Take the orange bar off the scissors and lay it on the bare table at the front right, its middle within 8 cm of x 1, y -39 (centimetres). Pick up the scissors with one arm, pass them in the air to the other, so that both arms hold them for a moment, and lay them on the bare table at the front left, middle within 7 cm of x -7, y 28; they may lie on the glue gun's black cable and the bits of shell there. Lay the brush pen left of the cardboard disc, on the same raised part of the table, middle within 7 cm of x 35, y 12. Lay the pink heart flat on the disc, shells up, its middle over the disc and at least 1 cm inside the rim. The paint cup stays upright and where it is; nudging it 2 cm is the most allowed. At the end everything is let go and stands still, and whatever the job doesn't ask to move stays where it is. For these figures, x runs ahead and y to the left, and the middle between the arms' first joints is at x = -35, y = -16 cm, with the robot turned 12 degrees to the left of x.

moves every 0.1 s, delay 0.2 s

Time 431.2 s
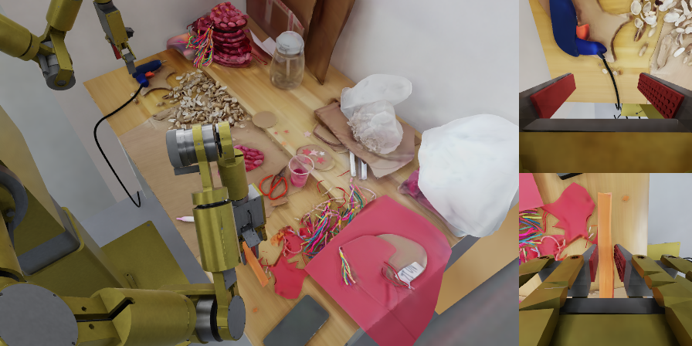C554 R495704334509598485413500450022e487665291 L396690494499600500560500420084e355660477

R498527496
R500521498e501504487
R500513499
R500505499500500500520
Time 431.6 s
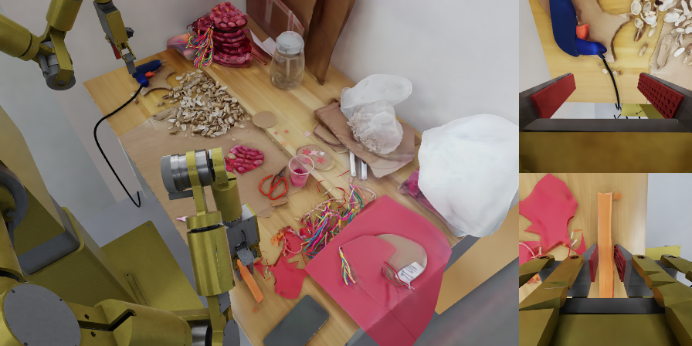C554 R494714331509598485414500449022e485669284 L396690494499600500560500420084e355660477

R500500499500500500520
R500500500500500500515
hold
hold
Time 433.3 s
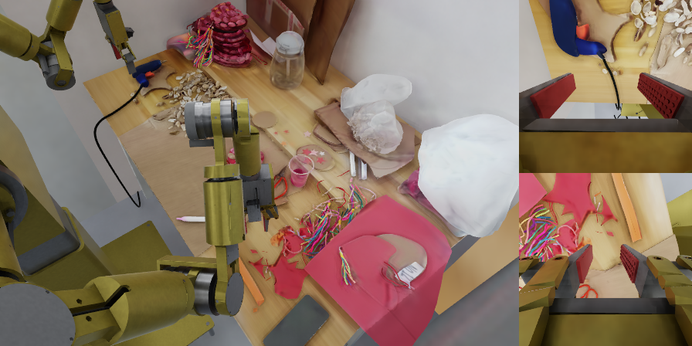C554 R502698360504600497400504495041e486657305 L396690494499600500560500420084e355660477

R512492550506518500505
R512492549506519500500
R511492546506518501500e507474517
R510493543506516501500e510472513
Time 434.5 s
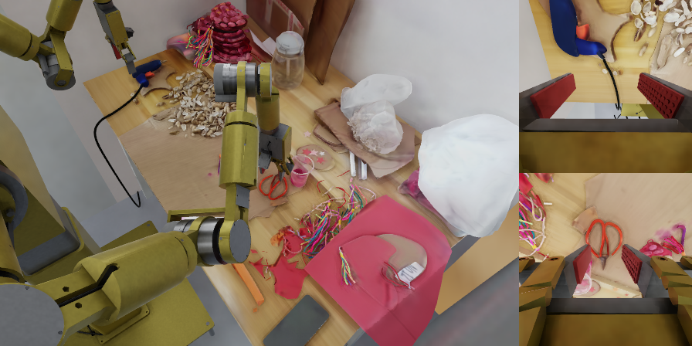C554 R512702397506599512410501544045e490641318 L396690494499600500560500420084e355660477

hold
hold
R500505500498501501495 L503499496500503500500
R501510500497501502495 L506498493500505499500
R501517499495501503490 L514496485499510498500
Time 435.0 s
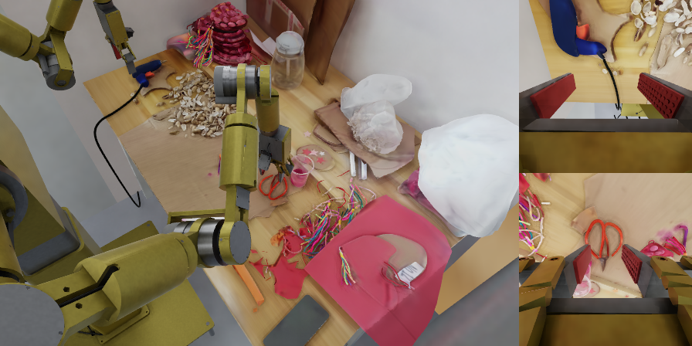C554 R512704396506599510411501545045e490640319 L397690494499600500559501420084e356660477

R501522498494502503490e503482509 L520495478499516498500
R501519500497502502490e506488503 L527493471499521498495e511491503
R503517499499500500495 L531491465499524497495e514488504
R500513499 L532490464499526497490
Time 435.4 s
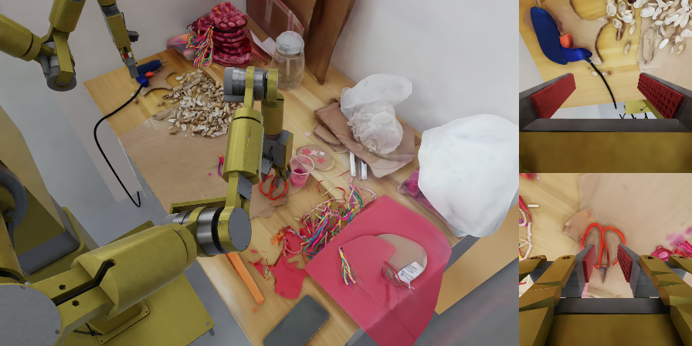C554 R512712397502600505411500546029e490637321 L406688484502600498539497408084e360658476

R499510499 L533491463499526497494
R500505500 L533491462499526497494
Re508493498 L534490462499526497500e519482502
R500500500500500500495e509492497 L534490463499526497495e519479502
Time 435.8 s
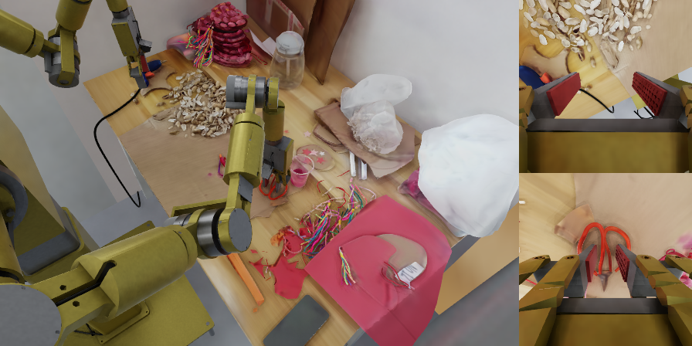C554 R512716397502600504411500546028e490637321 L420684468505600495499495400073e368653476

R503500498499500499495 L532490465499526497500
R501501499500500500490 L533490463499525497494
R500500500500500500490 L533490463499525497500
R499500500500500500490 L533490462499526497494
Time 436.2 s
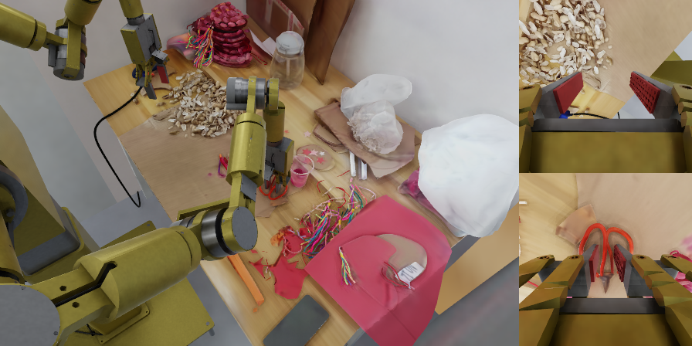C554 R513716396502600504411500546022e492635320 L433680454507599491464494407067e376646474

R500500500500500500492 L533490462499526497500
R499500501500500500495 L533490463499525497494
R500500500500500500495 L533490463499525497500e522468490
R500500500500500500505 L531491464499525497495e520466489
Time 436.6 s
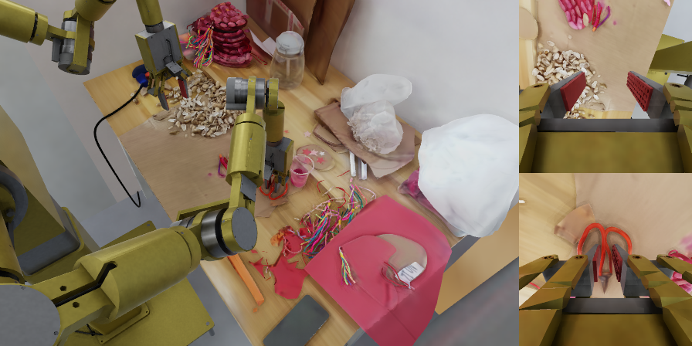C554 R512716396502600504411500546017e492636320 L450676435506599485426495433059e387634468

L530491467499523497500
L522500474499520498500
L514510482499518498500
Re504496499 L507512490499512498500
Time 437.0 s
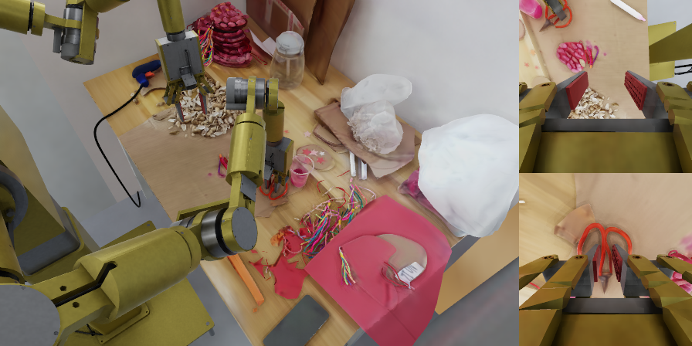C554 R512716396502600504411500546017e492635320 L462673421505598481407498464054e395624462

Re504496499 L501511496500506499500
L500506499e499497503
Le500495504
hold
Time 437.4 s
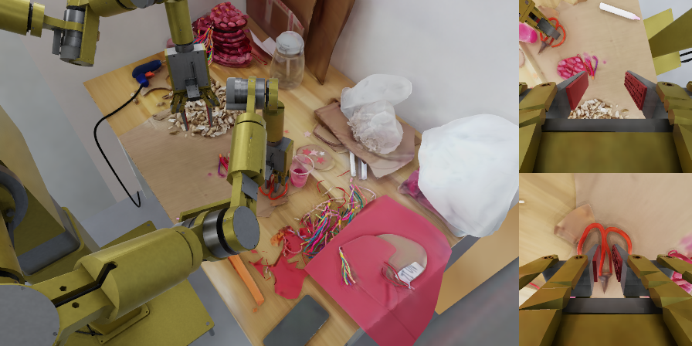C554 R512716396502600504411500546017e493635320 L464678417504598479403499476054e396623460

hold
hold
hold
hold
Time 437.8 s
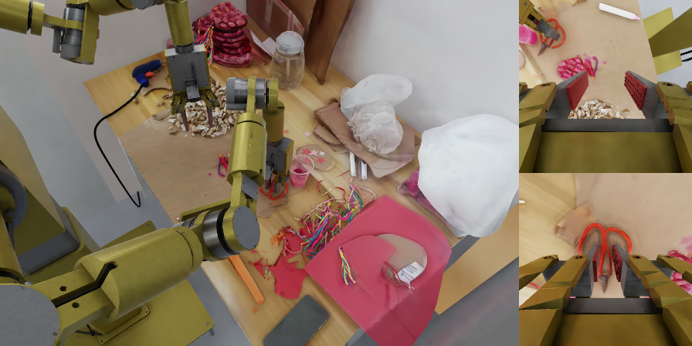C554 R512716396502600504411500546017e493635320 L464678418504598480403499477054e396622461

R498495500
R497490500
R493481501502495500500
R489474501503489500500
R480469502505484499500
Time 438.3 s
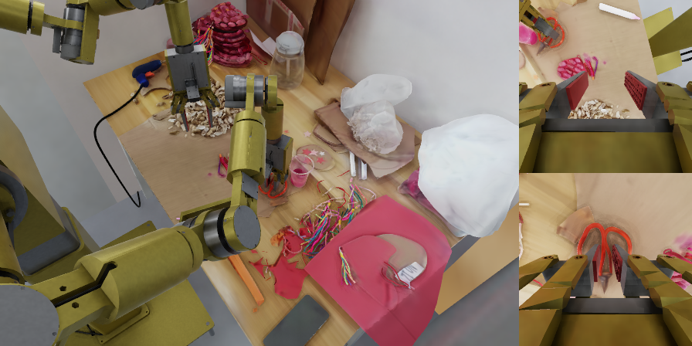C554 R511711397502600506410499543017e494634318 L464678418504598480403499477054e396622461

R472464502507480499500
R461476503507479499500
R453488504507479499500
R448493503506478500500e487523497
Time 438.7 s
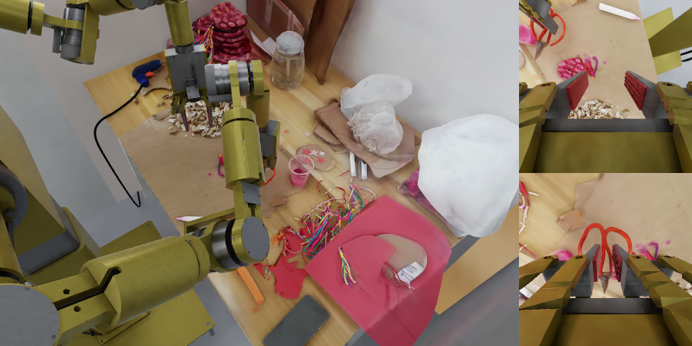C554 R501699398501599514402498520017e496636315 L464678418504598480403499477054e396622461

R447494503506479500500e483524500
R451496504506482500500
R461496502505485499500
R473497501503490500500
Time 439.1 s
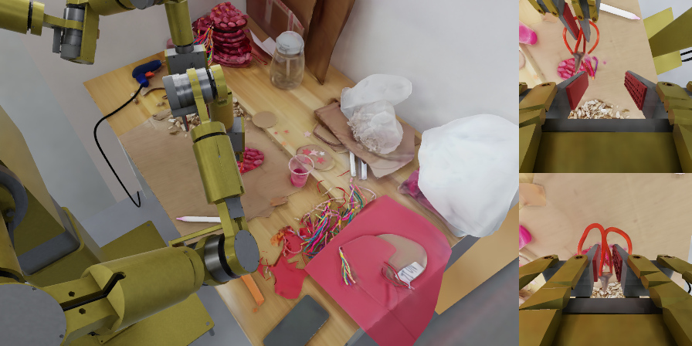C554 R479696399496597522401498488017e492644313 L464678418504598480403499477054e396622461

R484498500502493500500e489510502
R493500500501497500500e491509502
R496500501
hold
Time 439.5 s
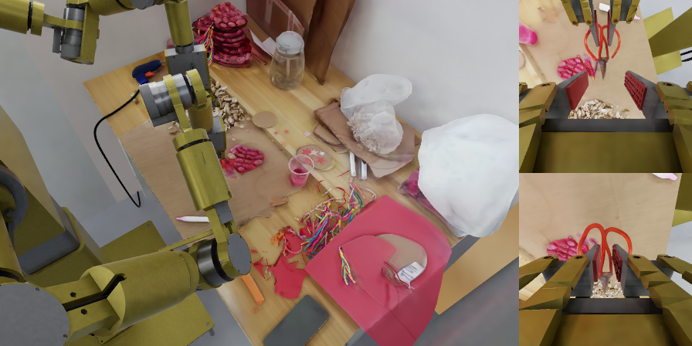C554 R468695399493596526404500473017e489648314 L464678418504598480403499477054e396622461

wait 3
L500505499500500500495
L501510498500500500495
L503519497500500499490
L504527496500500499492
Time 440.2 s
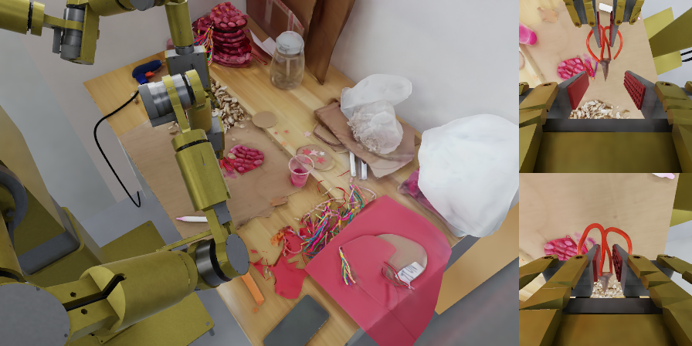C554 R468695400493596526404500473017e488649314 L464680417504598479403499477048e396624460

L502527496500500500492
L501523496
L500517496
L500511497
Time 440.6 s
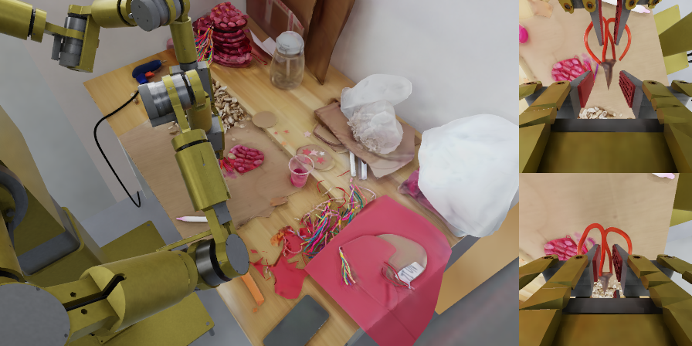C554 R468695400493596526404500473017e488649314 L466690415505598479403500476039e395628460

L500506499500500500495
L500503500500500500495
L500501500500500500490
L500500500500500500490
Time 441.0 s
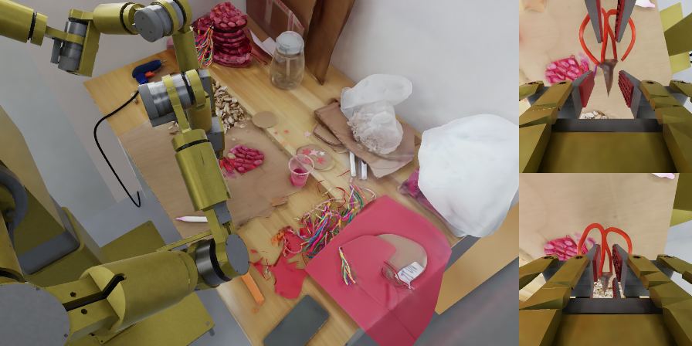C554 R468695400493596526404500473017e488649314 L466693415505598479403500476035e394630459

L500500500500500500490
L500500500500500500490
L500500500500500500495
L500500500500500500495
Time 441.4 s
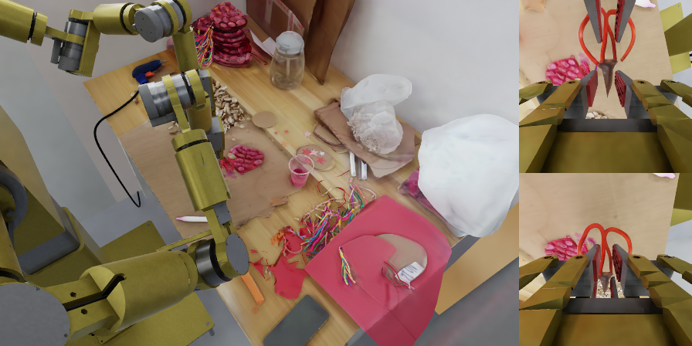C554 R468695400493596526403500474017e488649314 L466693415505598479403500476025e394630459

L500500500500500500495
L500500500500500500505
R500500500500500500514
R500500500500500500513
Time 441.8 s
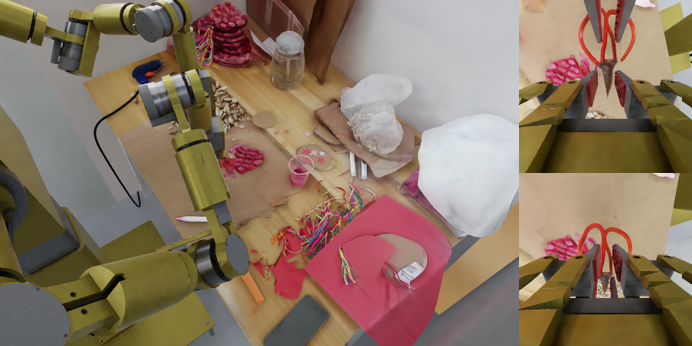C554 R468695400493596526403500474017e488649314 L466693415505598479403500476025e394630459

R500499500500500500510
hold
R501494498
R501488497
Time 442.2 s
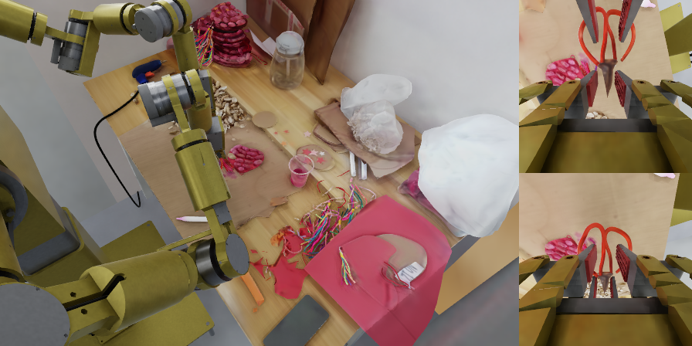C554 R468695400493596526404500474029e488648314 L466693415505598479403500476025e394630459

R501483494500501500500
R501481490500503500500
R499488490499512501506e493504504 L496500504500502500500
R498497491497521502506e486508506 L492500508500505500500
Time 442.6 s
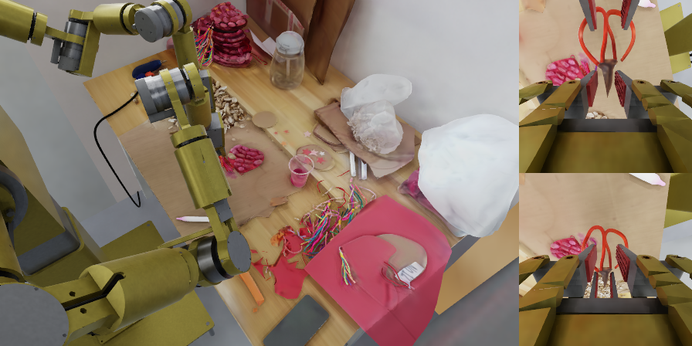C554 R469688397494596526403500476029e488647315 L466693415505598479403500476025e394631460

R495501488496527503506 L484500516500510500500
R494503484496531504500 L477500524499515500500
R493504484496531504500 L468501534498520501500
R493504484495531504500 L461500541498523501500
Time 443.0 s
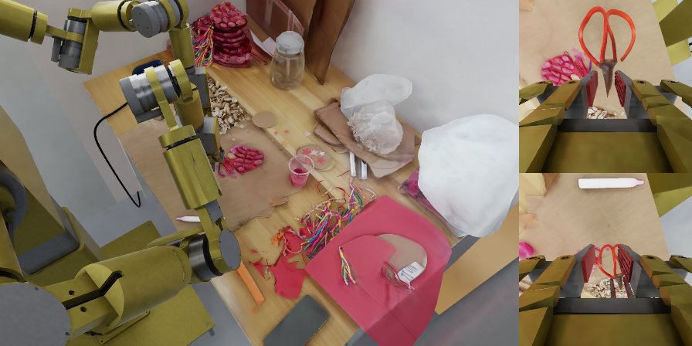C554 R468688392499597522401496512034e484650317 L460694420503598479401500488025e391632464

R493503484495532504500 L459501545499524501500
R493503484496532503500 L458501545499526502500e478507524
R493504484496531503506e489505503 L458500545498526502500e478506522
R493504483496531504506e493503502 L458500543497525501500
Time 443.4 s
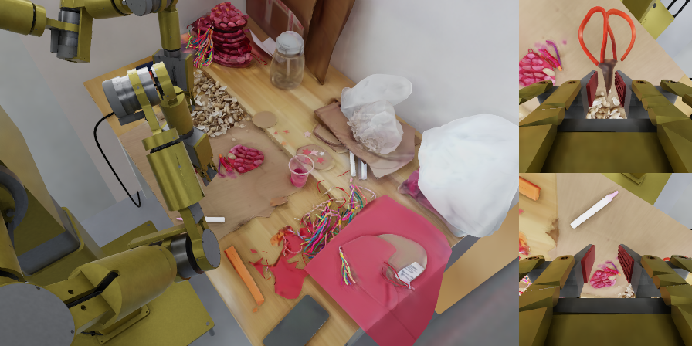C554 R466690383504599514424494564034e474655320 L441694440490597477405498532025e380633479

R495503483495531504506 L457502545498525501500
R494503484495532504500 L457504545499526501500
R494504485496531503500 L461511542499525501500
R493505486496529503500e497503498 L464517540499524502500
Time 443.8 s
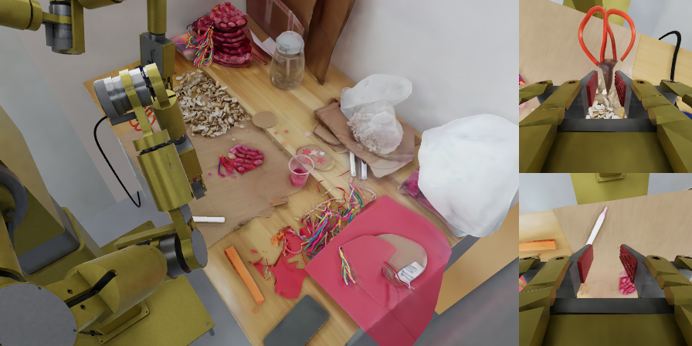C554 R463691376504600505465497594040e469657321 L422694459480596480427499568025e370634489

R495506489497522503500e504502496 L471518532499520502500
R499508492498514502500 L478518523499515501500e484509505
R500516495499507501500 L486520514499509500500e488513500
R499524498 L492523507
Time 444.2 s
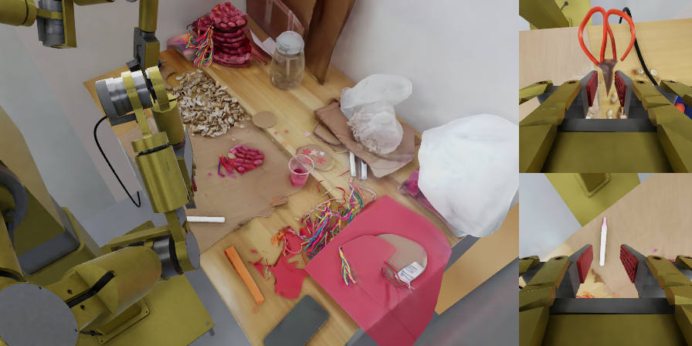C554 R461694371500600500500500600040e467660319 L409702473473595485453500588025e362635494

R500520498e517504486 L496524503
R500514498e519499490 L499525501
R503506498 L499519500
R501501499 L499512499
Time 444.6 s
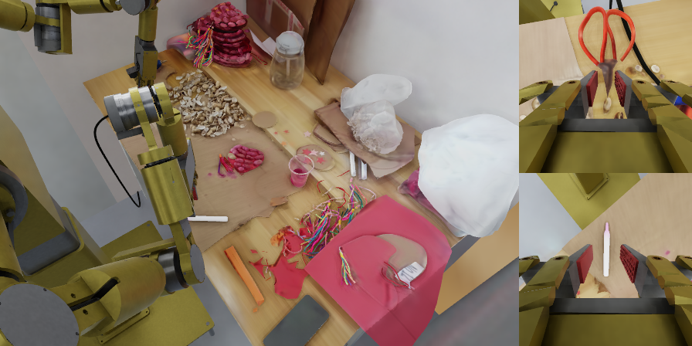C554 R461701371500600500502500600040e469662315 L408711475473595486454501589025e358640494

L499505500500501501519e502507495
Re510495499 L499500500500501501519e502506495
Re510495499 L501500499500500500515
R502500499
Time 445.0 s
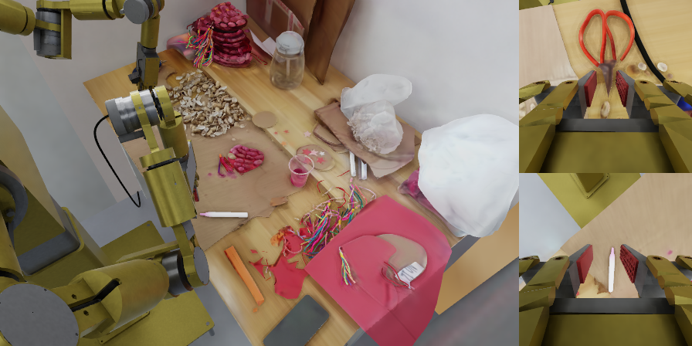C554 R461702371500600500502500600040e471662314 L407715475472595486455500589041e358642493

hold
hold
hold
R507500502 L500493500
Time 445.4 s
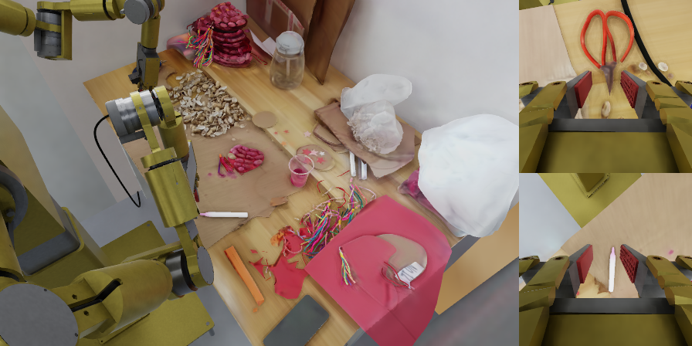C554 R461702370500600500501500600040e473661314 L407715475472595486455500589043e358642492

R514500504 L500487499
R523501507500501500495 L501482500500497499500
R529503509500501500495 L501478500500495499500
R520513505500501499490 L502469499500490500500
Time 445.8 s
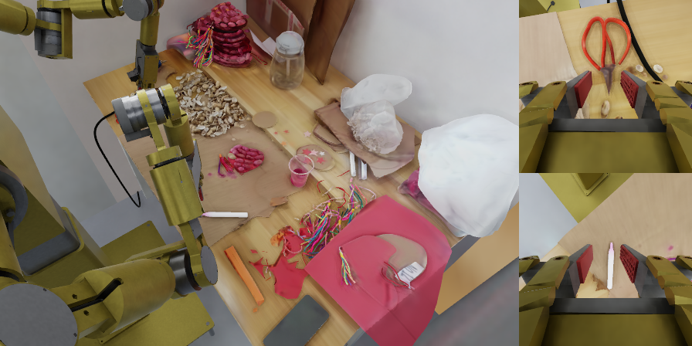C554 R467703372500600500501500600040e475660313 L407710475472595485453500588043e359641493

R509524502499501499492 L502460499500485500500
R503526500499500500495 L511462490500482499500
R501524499 L520467482501480499500
R500518498 L529476472500481499500
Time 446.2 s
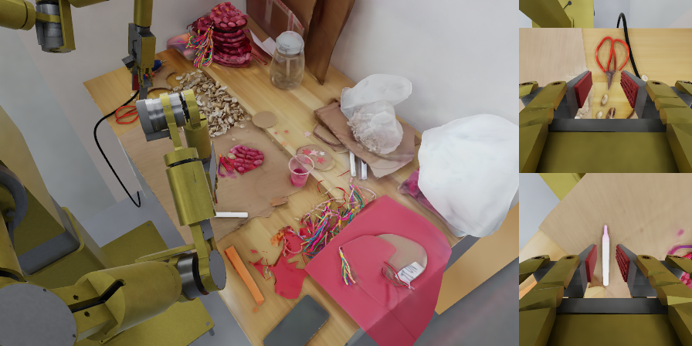C554 R472710374500600500502500600027e478660311 L409695474476595480434499576043e361637493

R500511499 L534483465500482499500
R500505500 L535485464500482500500
L536485464500482500500
R500501500500500500495 L535485464500482500500e527499476
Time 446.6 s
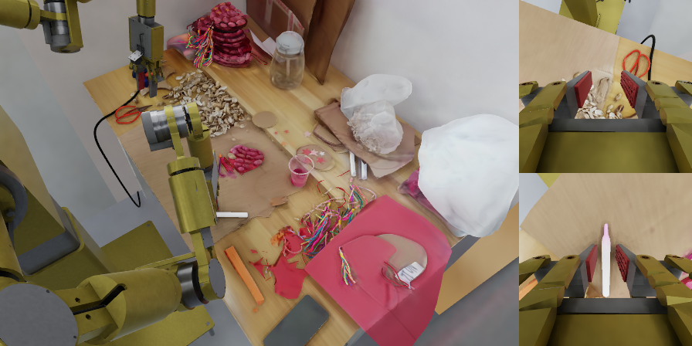C554 R473716374500600499502501600027e478662308 L420687462482595476417499556043e369635489

R500501500500500500495 L535485463500482499500e525499475
R500501500500500500490 L535485462500481499500
R500501500500500500490 L535485464500482499500
R500500500500500500490 L535485464500482500500
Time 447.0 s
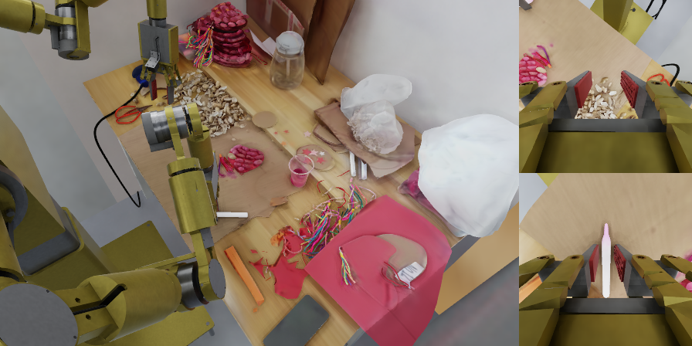C554 R473716374500600499502501600021e478662308 L436681446490595472404499528043e380633479

R500500500500500500493 L535485464500481500500
R500501500500500500494 L534486464500482499500
R500500500500500500495 L532486464500483499500
R500500500500500500495 L524496472500485500500
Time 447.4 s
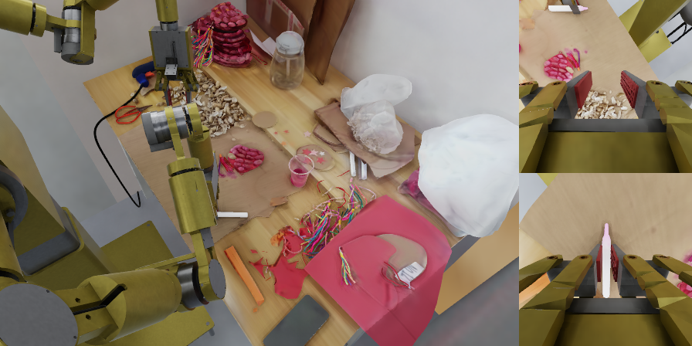C554 R473716374500600499502501600011e478662308 L453674429501596470400499495043e389629469

R500500499500500500505 L517506479500487500500e504497495
L509511487500491500500e499499504
L502512497501495500500
L500507500
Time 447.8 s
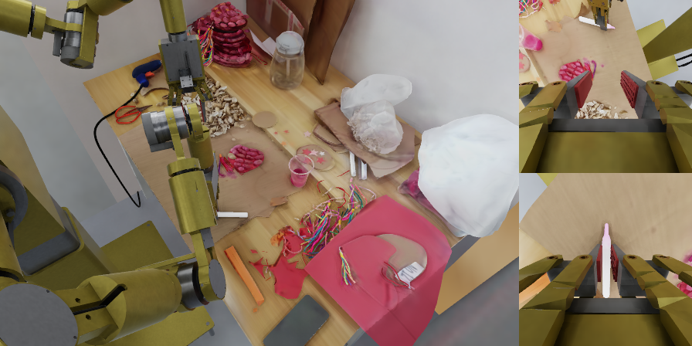C554 R473716374500600499502501600011e478662308 L462675419507596471403499475043e393628463

L499502500
hold
hold
R500495500
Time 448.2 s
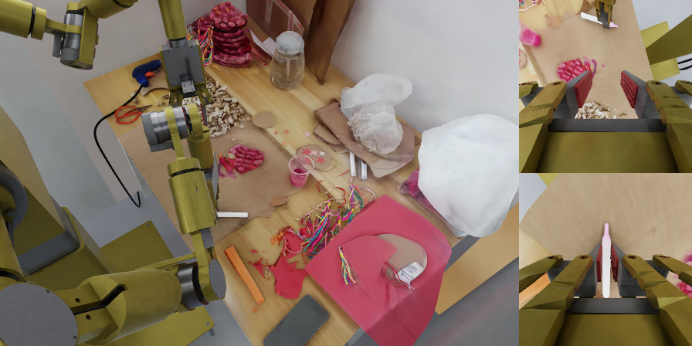C554 R473716374500600499502501600011e478662308 L462677418507596472404499473043e393628464

R500490500
R500487501501492500500
R500486501502484499500
R501482501503477498500
R501477501504471497500
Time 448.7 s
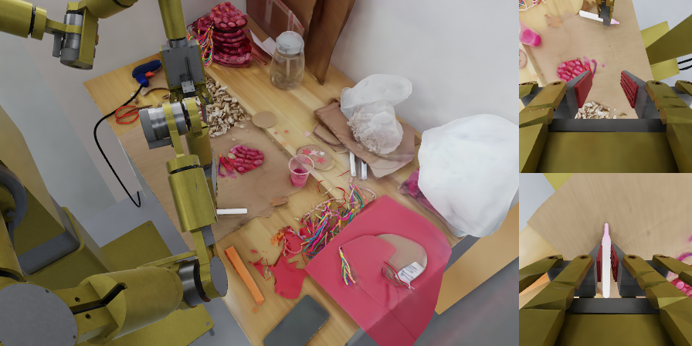C554 R473711374501600501490499600011e480660309 L462677418507596472404499473043e393628464

R501478503504470497500e506494502
R500480506504469497500e502495504
R498484511504470497500
R499486514503470497500
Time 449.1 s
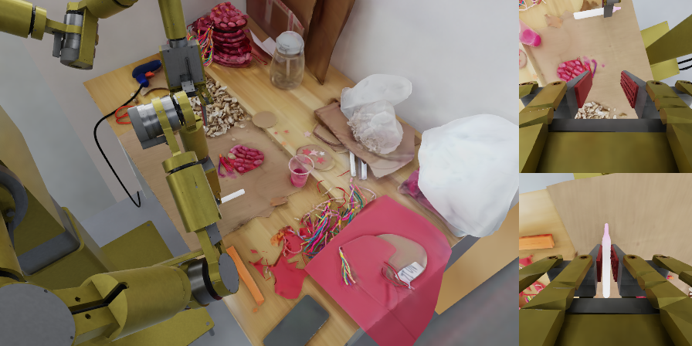C554 R472702375503600507445495583011e485656309 L462677418507596472404499473043e393628464

R498490518503469497500
R498494522504469497500e500495506
R497496523504470497500e495498507
R494496524504470498500
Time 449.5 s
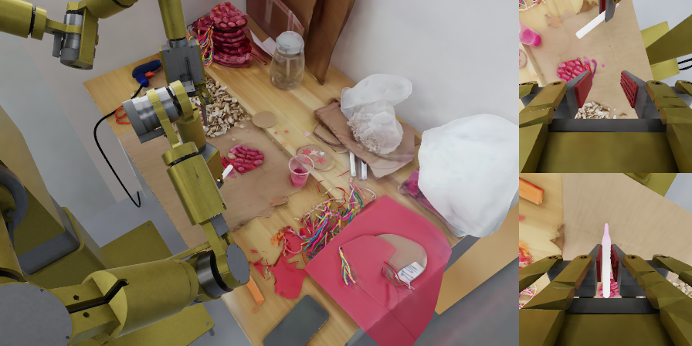C554 R472698382502599513415495552011e489651311 L462677418507596472404499473043e393628464

R497496524503469497500
R498496524503469497500
R498496521503474498500e496495509
R498497518503478498500e492500509
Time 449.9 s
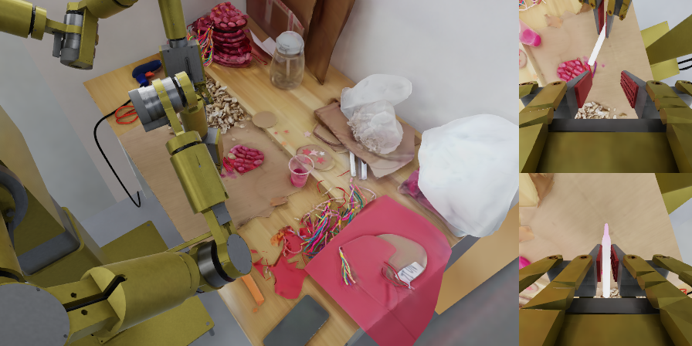C554 R470696394497598519400497499011e489647314 L462677418507596472404499473043e393628464

R496498513502485499500
R499498507501492499500
R499499503501496500500
hold
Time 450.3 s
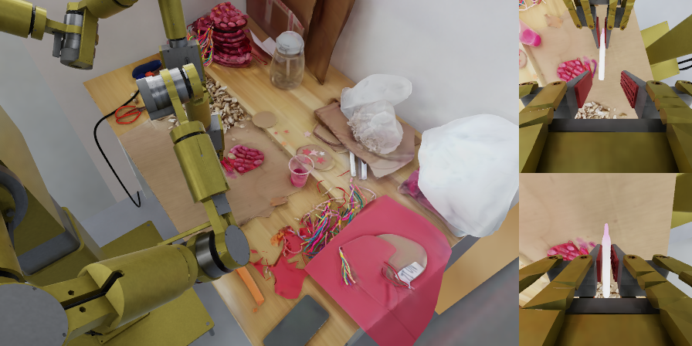C554 R469696399495598521403500474011e489645316 L462677418507596472404499473043e393628464

hold
hold
L502505499500500500496
L503510498
L505519496500500500495
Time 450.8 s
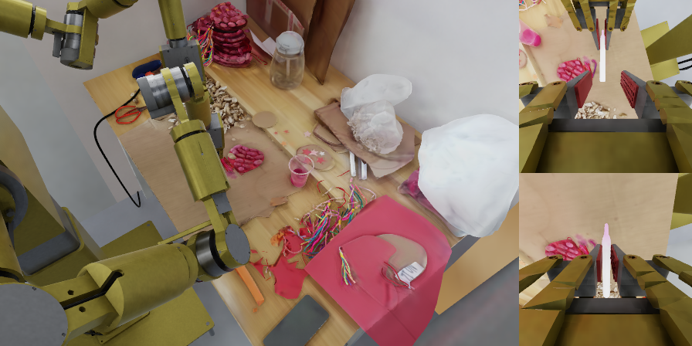C554 R469696400494598521403500474011e489645316 L462677418508596472404500473043e392629464

L508527495500500500490e499503501
L505526494500500501495e498502502
L502524495500500501494
L501517496
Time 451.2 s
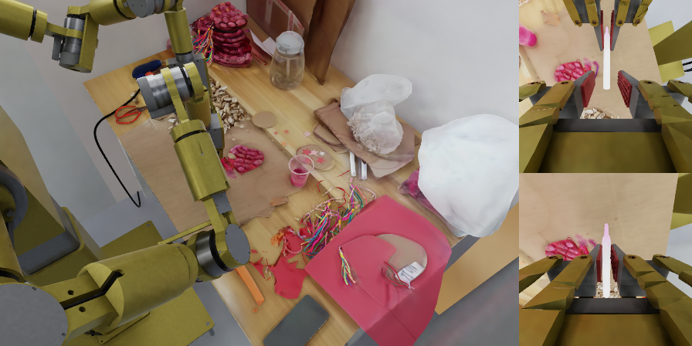C554 R469696400494598521404500474011e489645316 L465687416508596472404500473029e392631463

L500511497
L500506498500500500495
L500502499500500500495
L500501500500500500490
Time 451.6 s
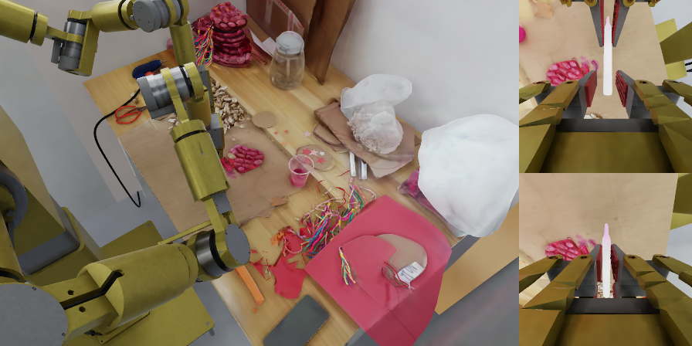C554 R469696400494598521404500474011e489645316 L465692415507596471404499472027e391633463

L500500500500500500490
L500500500500500500490
L500500500500500500493
L500500500500500500494
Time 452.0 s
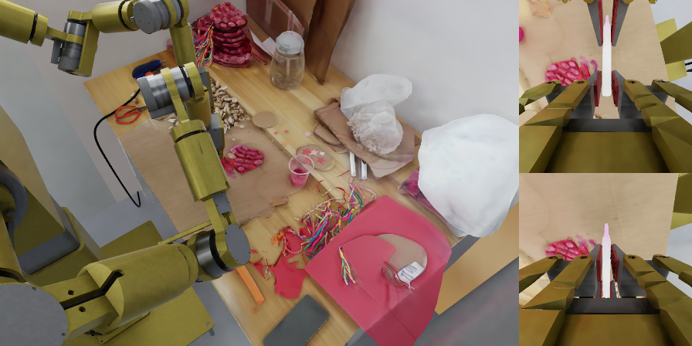C554 R469696400495598521403500474011e489645316 L465693415507596471404499473013e391633463

L500500500500500500495
L500500500500500500495
L500500500500500500495
R500499500500500500519 L500500500500500500505
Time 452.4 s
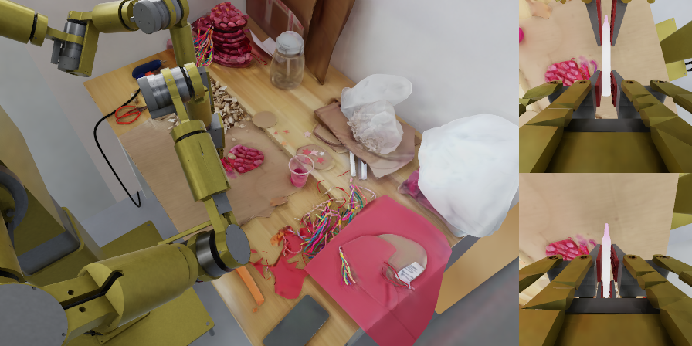C554 R469696400495598521403500474011e489645316 L465693415507596471404499473011e391633463

R500499500500500500519
R500500500500500500515
hold
R500492499
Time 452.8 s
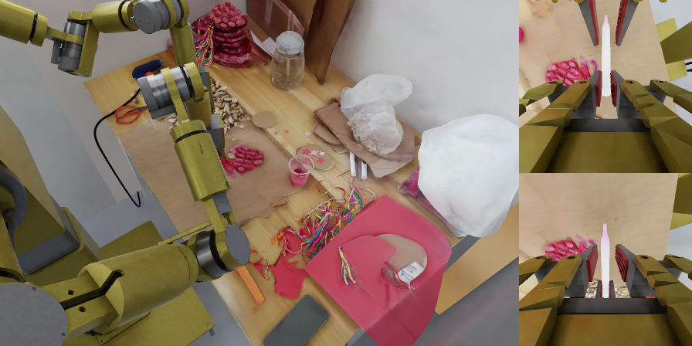C554 R469696400494598521404500474029e489645317 L465693415507596471404499473011e391633463

R501485497
R505480490499500500500 L499500505500497500500
R508477483e503496500 L498500509500495499500
R515483470498501499500e506503491 L497501521500489499500
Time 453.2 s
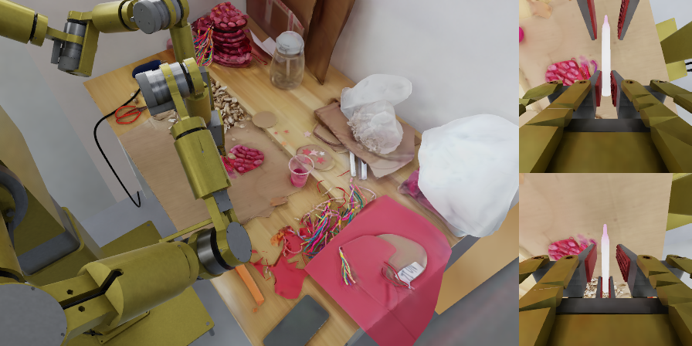C554 R469691398494598521404500473029e490644316 L465693415508596472404499472011e391634463

R521491458496502499500 L495501532499483499500
R523494457496502499500 L499501543498476497500
R522494459496502498500 L503502551498471497500
R516496471498501499500 L511504553498469497500
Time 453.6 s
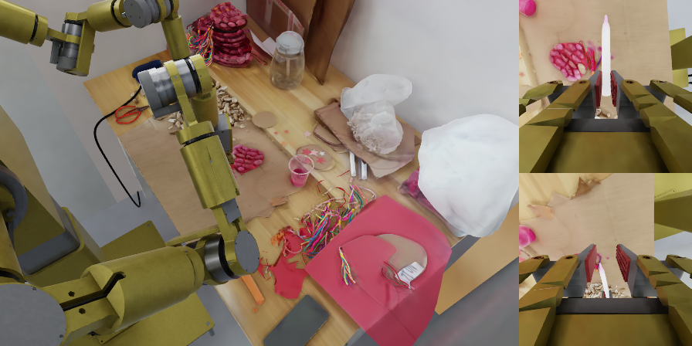C554 R476685384496599516403500475029e493644312 L464693426516595473412501452011e385638469

R510497483499500500500 L519505553499468497500
R504499492e499503498 L526505550499469497500
Re496503502 L532505546498470497500
L534506544498470497500
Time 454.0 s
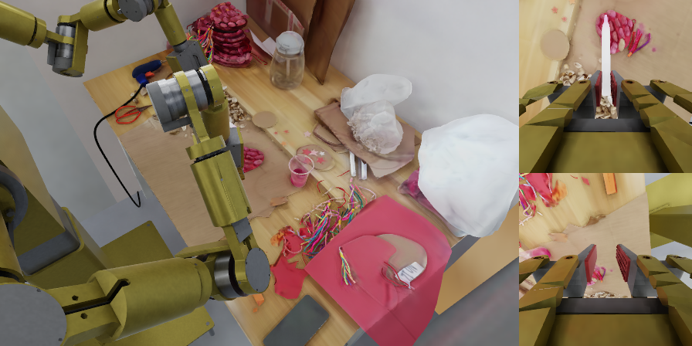C554 R482683372497599513403500477029e497645306 L473694451533593484451503413011e377644475

L534505544499470497500
L533504542499472498500
L532504540498473498500
L525505531499478497500
